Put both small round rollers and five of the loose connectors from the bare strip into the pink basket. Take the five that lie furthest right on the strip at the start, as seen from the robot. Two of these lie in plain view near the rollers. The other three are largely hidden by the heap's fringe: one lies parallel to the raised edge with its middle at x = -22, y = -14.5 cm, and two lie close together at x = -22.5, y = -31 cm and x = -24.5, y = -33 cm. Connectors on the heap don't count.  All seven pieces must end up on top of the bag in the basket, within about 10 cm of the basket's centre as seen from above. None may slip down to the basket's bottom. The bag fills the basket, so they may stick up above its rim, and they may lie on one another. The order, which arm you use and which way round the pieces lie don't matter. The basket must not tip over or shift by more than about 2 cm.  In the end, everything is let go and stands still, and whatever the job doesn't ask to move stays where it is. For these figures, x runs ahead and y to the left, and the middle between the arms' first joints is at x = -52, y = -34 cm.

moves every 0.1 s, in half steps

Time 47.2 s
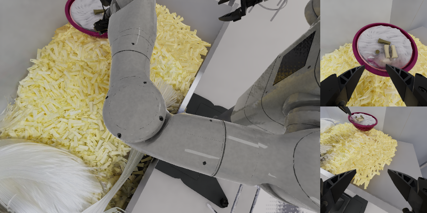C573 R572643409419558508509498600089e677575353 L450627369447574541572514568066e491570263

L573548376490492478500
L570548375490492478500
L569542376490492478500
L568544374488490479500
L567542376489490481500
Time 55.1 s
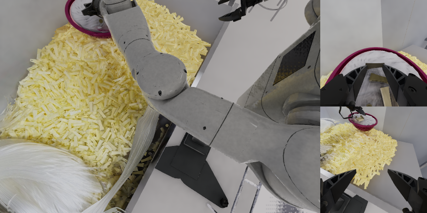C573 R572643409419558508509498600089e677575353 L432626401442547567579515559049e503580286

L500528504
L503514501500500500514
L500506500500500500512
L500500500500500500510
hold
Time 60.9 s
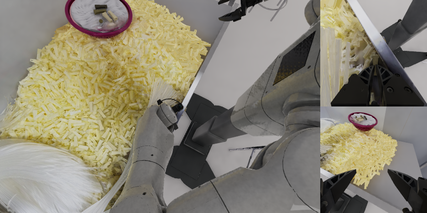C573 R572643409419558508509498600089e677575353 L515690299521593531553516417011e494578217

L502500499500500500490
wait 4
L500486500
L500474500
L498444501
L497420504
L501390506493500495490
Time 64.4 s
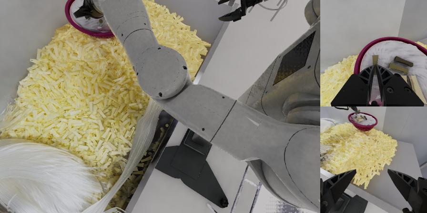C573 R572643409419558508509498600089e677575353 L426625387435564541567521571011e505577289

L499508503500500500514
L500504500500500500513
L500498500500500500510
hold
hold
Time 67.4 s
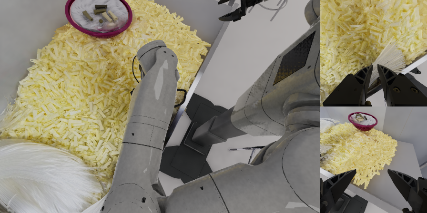C573 R572643409419558508509498600089e677575353 L492650307486598512590507543022e492577222

L576540392483508484500
L579542393482510482500
L566556412483508479500e516494464
L551566435483506479500e508498485
L519572462485502483500
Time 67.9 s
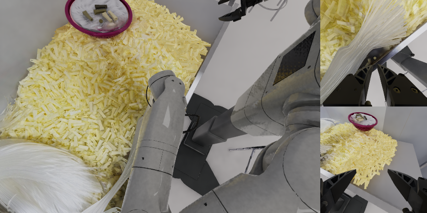C573 R572643409419558508509498600089e677575353 L508662287502600500593498536022e496576212

L507580483489500483500
L505566493491500486500
L506546495493500490500e489502528
L502520499e491490518
L494504501
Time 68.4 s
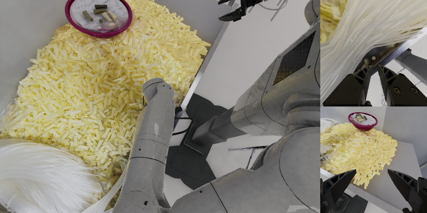C573 R572643409419558508509498600089e677575353 L509675284513599493593491536022e494580217

L496500502
hold
hold
L498512501
L500524500
L505546497
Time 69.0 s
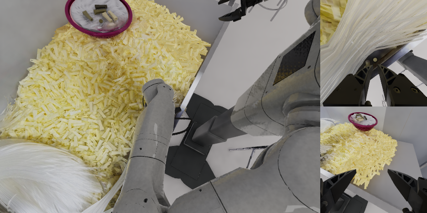C573 R572643409419558508509498600089e677575353 L508678285511599493593492536022e494581217

L505560497e494510521
L508556494e492500524
L502540495
L502528499
L507526497
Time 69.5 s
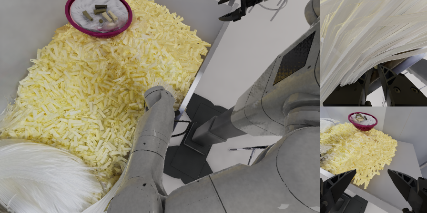C573 R572643409419558508509498600089e677575353 L508689284511599493593492536022e493583221

L507516497499500498478e494490514
L504506498499500498478e493486512
L496498500501502502488
L498498501501500502488
L502500499500500500488
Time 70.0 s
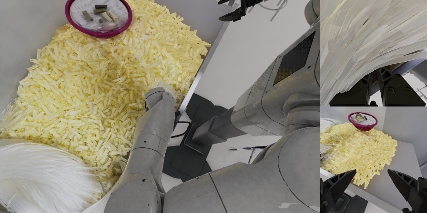C573 R572643409419558508509498600089e677575353 L509691284512599493593492536013e493582223

hold
hold
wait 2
L500486500
L500474500
L498444501
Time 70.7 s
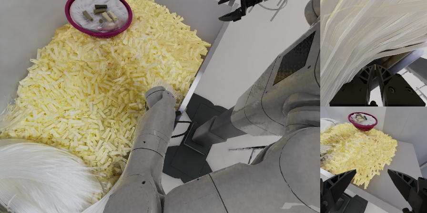C573 R572643409419558508509498600089e677575353 L509688284512599493593491536013e492581222

L498420501e493438490
L495390507507500510490e497418479
L486370509510500520490
L474380537517492521490
L456400566521482521490
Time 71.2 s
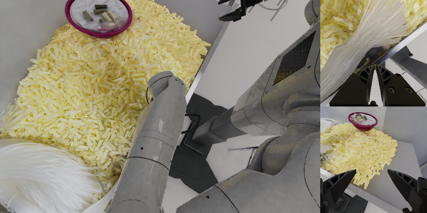C573 R572643409419558508509498600089e677575353 L508661288502600501592498540013e492564217

L435426590523472515490
L425442606525468510490
L419450613524464508490
L422450614523464507490
L421452612523464507490
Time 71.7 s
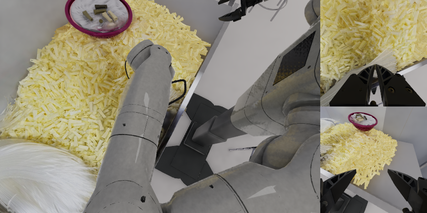C573 R572643409419558508509498600089e677575353 L489646315490597521575493566013e490559226

L421452612526462507490
L423452611526462507490
L426454609525464506490
L427454611524464504490e493522568
L427456611524462504490e496528573
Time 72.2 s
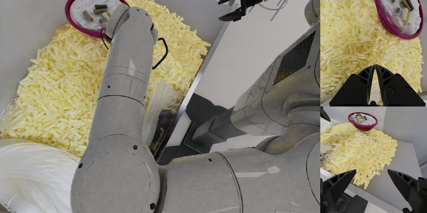C573 R572643409419558508509498600089e677575353 L468633344474589537549479585013e488560242

L429460610524462504490
L429460610523464507490
L427456611523464507490
L430456612522466505490
L433462606522468505490e531524605
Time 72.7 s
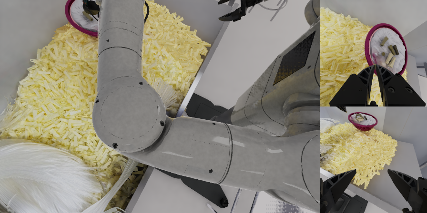C573 R572643409419558508509498600089e677575353 L447621371455578543521462590013e491563264

L440468600520470504490e541526607
L453504578511482499490
L464528564506492499490
L474546537
L486550522
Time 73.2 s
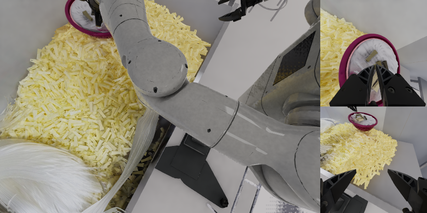C573 R572643409419558508509498600089e677575353 L436623387449574544511455589013e501569285

L494542510
L499532503
L502518499499500498514
L502510499499500498512
L502504499500500500509
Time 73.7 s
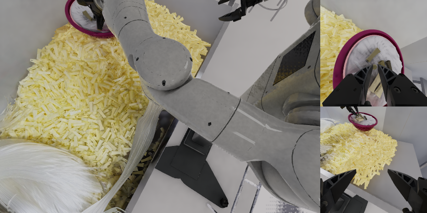C573 R572643409419558508509498600089e677575353 L436628388449574544511455589023e503571288

L502504499
L502504499
L499504498
hold
hold
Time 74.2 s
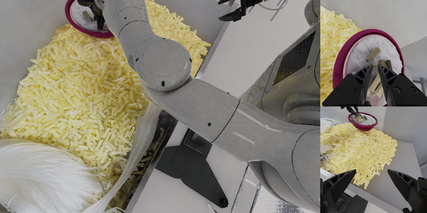C573 R572643409419558508509498600089e677575353 L436628388449574544511455589023e503571288

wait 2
L503488496
L505476491
L510454484
L515442477498502501500
L544444458485528510540
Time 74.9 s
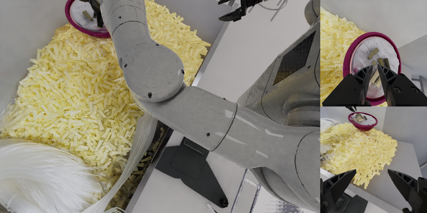C573 R572643409419558508509498600089e677575353 L439622385450575543512457589023e499568282

L571452441473552518540
L582458427467564523540
L583458424466568526534e469466404
L577460429468562522522e479474421
L571464436473554518509
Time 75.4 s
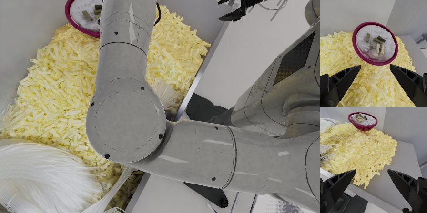C573 R572643409419558508509498600089e677575353 L462613367462581545568491573088e490559259

L548472457483538515500
L529478473489524510500
L513490485494510505500
L503492496
hold
